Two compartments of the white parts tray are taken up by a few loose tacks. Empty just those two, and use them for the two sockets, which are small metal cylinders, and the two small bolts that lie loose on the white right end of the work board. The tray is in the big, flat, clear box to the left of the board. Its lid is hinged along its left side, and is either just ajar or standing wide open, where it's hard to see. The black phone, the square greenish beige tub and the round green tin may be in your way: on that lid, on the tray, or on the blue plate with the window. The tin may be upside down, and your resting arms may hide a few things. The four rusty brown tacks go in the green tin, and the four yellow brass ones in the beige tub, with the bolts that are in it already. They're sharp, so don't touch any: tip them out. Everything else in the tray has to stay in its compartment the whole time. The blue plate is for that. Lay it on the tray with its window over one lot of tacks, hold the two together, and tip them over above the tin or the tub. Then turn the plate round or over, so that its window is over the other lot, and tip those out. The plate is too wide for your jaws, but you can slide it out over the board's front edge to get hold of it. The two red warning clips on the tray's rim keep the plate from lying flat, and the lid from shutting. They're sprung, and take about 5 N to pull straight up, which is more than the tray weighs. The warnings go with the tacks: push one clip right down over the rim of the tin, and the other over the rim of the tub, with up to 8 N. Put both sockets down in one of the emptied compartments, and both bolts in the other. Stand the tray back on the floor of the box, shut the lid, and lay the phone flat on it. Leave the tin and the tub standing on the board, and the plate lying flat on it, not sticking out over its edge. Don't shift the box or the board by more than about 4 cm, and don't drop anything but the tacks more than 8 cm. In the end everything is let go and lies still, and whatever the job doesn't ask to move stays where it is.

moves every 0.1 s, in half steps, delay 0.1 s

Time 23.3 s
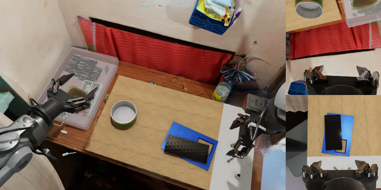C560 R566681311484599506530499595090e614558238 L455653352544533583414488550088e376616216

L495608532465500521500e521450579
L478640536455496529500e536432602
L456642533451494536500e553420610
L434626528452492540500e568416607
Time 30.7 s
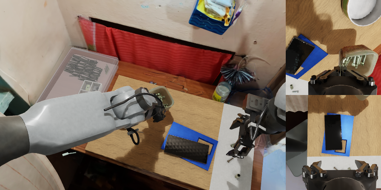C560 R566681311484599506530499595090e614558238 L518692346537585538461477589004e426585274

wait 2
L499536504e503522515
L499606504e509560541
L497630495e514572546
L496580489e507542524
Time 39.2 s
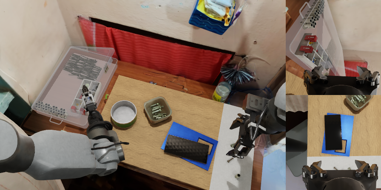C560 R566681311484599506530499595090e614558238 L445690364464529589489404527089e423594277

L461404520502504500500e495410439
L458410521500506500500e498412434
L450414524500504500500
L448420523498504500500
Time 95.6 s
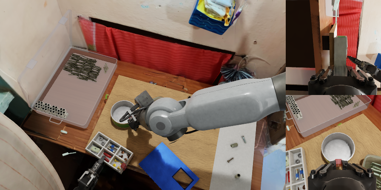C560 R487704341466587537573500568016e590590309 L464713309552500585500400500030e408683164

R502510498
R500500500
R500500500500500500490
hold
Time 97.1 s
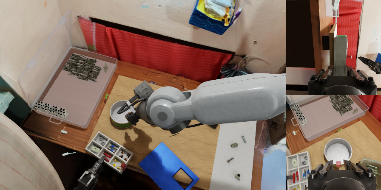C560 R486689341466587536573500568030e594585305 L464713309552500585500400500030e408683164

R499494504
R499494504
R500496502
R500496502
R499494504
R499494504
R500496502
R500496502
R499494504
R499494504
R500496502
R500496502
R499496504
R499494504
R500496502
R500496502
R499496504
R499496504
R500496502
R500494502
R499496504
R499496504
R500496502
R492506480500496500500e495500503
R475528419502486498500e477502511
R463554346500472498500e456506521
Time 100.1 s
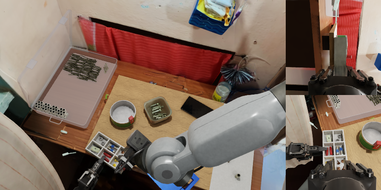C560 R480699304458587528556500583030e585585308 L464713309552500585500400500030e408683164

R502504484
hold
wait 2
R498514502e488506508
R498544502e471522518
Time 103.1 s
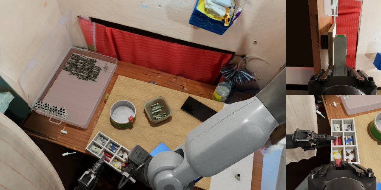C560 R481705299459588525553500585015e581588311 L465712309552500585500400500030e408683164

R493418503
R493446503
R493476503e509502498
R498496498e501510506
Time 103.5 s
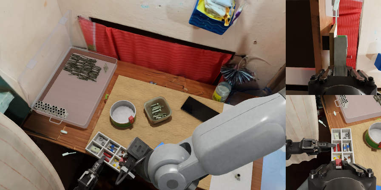C560 R480693299458587526553500585016e587582306 L464713309552500585500400500030e408683164

hold
hold
hold
R505502513502506500490e502500500
R526508557507520506490e520502494
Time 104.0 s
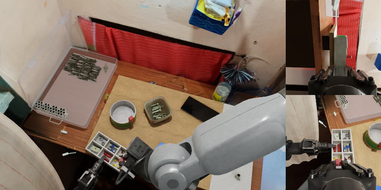C560 R480693300458587527554500584016e588583306 L464713309552500585500400500030e408683164

R556514607514536511490e544504487
R592518639518548512490e562508479
R617518645519552515490e571512475
R633518630517552516490e574514471
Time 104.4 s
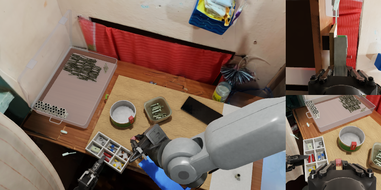C560 R492695323460578547574497567016e595584303 L464713309552500585500400500030e408683164

R633520602513548513490e568516472
R613516570512538511490e552514477
R574512537506522508490e535510483
R534508512502510502490e516504491
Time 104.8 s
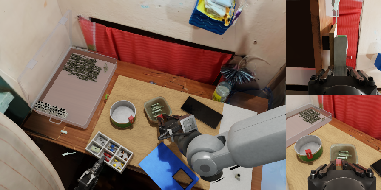C560 R514697342469569566591500542016e607587299 L464713309552500585500400500030e408683164

R508500502
hold
hold
hold
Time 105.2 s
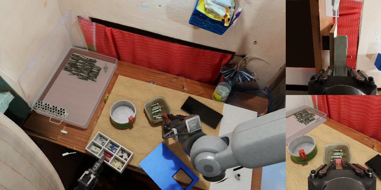C560 R517698343471568567592500540016e608588298 L464713309552500585500400500030e408683164

hold
R498506502e497502503
R497520505500498500490e492508510
R498526508e491510514
R503518507e494506507
R502508502
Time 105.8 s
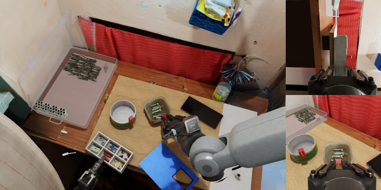C560 R516701343470568567591501540016e607589300 L464713309552500585500400500030e408683164

hold
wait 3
R499506504
R499512504498498500490
R502510502
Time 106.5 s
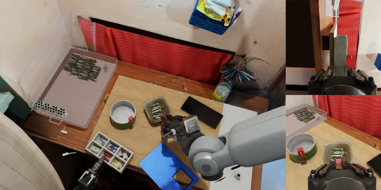C560 R516702344470569566591501541016e606589301 L464713309552500585500400500030e408683164

R503506505
R501508506
R499510504
R500510502
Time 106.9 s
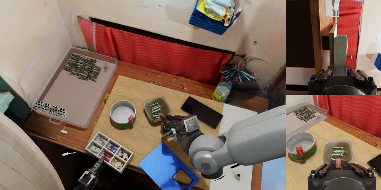C560 R516703344469569566591501541016e606590301 L464713309552500585500400500030e408683164

R502510502
R502510502
R502510502
R502510500
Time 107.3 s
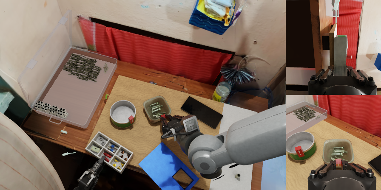C560 R516705345469569566591501541016e605591302 L464713309552500585500400500030e408683164

R502510500
R500500500
R500500500500500500490
hold
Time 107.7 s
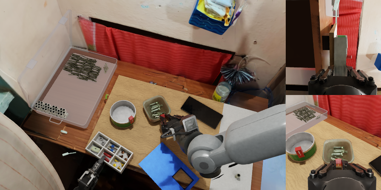C560 R515705346469568566591501541016e605591303 L464713309552500585500400500030e408683164

hold
hold
hold
R500500498500500500540
R500500498500500500540
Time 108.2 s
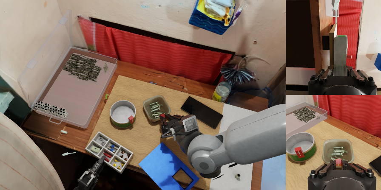C560 R515705346469568566591501541018e605591302 L464713309552500585500400500030e408683164

R500468498500500500540
R500436500500500500540
R494444507502500502527
R492470506503500503515
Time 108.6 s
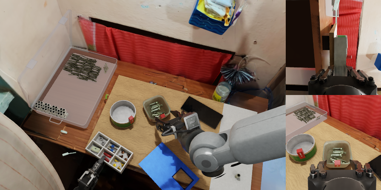C560 R516699345470569566591500542070e608588299 L464713309552500585500400500030e408683164

R498492502
R498494502
R498496502
R498496502
R498496502
R498496502
R498496502
R498496502
R498496500
hold
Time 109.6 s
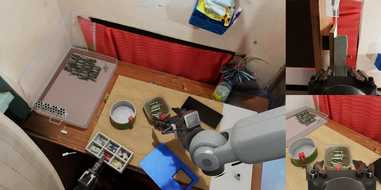C560 R516697345469568566591501541079e609587298 L464713309552500585500400500030e408683164

R498498500e500498498
R490496500502494500500e499492496
R480492500504486499500e494482490
R473490500505478497500e489470485
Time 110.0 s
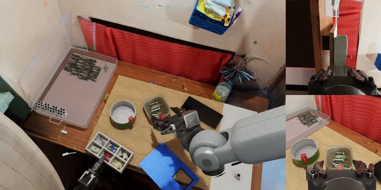C560 R514696345467567566590500545079e608586297 L464713309552500585500400500030e408683164

R471488500505472497500e484460480
R474486498506470493500e481452475
R479488493506466491500e476448472
R482488488507464489500e473442465
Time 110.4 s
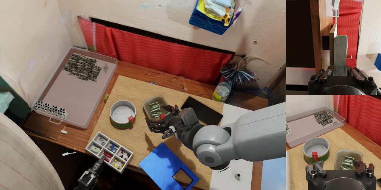C560 R507694343455567559578497563079e605578293 L464713309552500585500400500030e408683164

R500494484503464484500e471440457
R511496478502462480500e470436450
R531498478501464478500e470436442
R551500474497468475500e467438435
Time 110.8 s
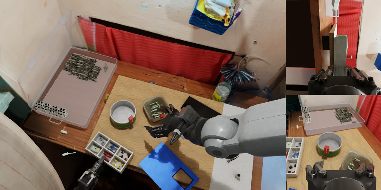C560 R506694337447572545555489583079e599567285 L464713309552500585500400500030e408683164

R571500475494472472500e469440427
R588496475492476472500e468444423
R603490478490482471500e469448419
R614486474488486471500e469454417
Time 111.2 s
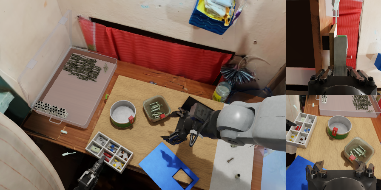C560 R520695329453584528534487593079e593556271 L464713309552500585500400500030e408683164

R621478474488492471500e471460418
R621472472488498473500e473466418
R615464470487502477500e475474421
R607462469486504479500e477480427
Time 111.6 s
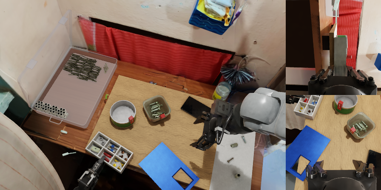C560 R543691320469594515525493597079e588548255 L464713309552500585500400500030e408683164

R595462468488506481500e480484434
R580464471491508486500e482488443
R565468476492508490500e486492452
R547476482495506493500e491496465
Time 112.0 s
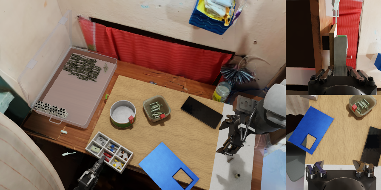C560 R560684313481598507527499596079e584545244 L464713309552500585500400500030e408683164

R529486490497504495500e495498478
R513494495e498498491
R504498501
hold
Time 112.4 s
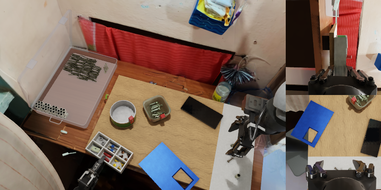C560 R565682311484599505529500596079e583545240 L464713309552500585500400500030e408683164

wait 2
L500500500500500500523
L500500500500500500523
L500500500500500500520
L500500500500500500506
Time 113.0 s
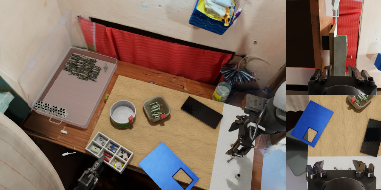C560 R565682311484599505529500596079e583545240 L464713309552500585500400500049e408683164

hold
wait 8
L487502483e495484487
L461502446e481448465
L447506418e468416452
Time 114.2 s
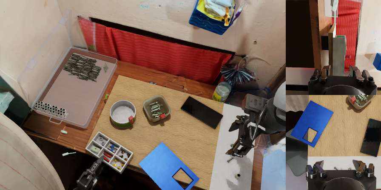C560 R565682311484599505529500596079e583545240 L462712306552499585500400499051e407681163

L460504432e473426463
L485504468e487464485
L498502491
hold
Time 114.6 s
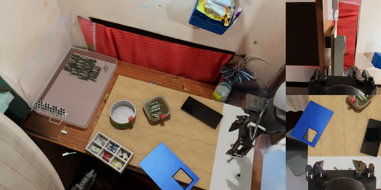C560 R565682311484599505529500596079e583545240 L456712296552500585500400500051e402669157

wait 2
L498482500e495486497
L498448500e485466493
L502438500e483462494
L506464499e490480498
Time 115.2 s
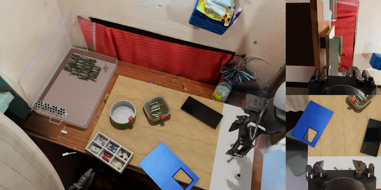C560 R565682311484599505529500596079e583545240 L456706296552500586500400500051e401666156

L504492499
hold
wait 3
L511506498500502500500e502506502
L543520493500508500500e504522509
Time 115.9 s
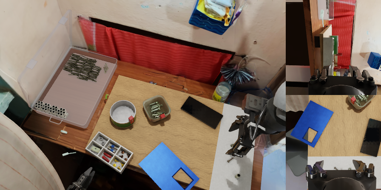C560 R565682311484599505530500596079e583545240 L457704296552500585500400500051e400665156

L585536486498516498500e508540518
L621544480497524497500e512554529
L645542473498530498500e512560539
L653534469500534498500e510560547
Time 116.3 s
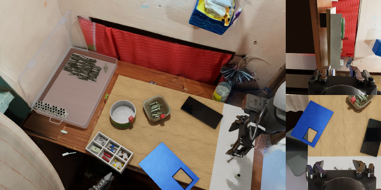C560 R565682311484599505530500596079e583545240 L476711292563501577500400501051e402672160

L643530464502532500500e509554549
L616520467502526500500e507542543
L573512475502518500500e504526528
L529506490502508500500e501512513
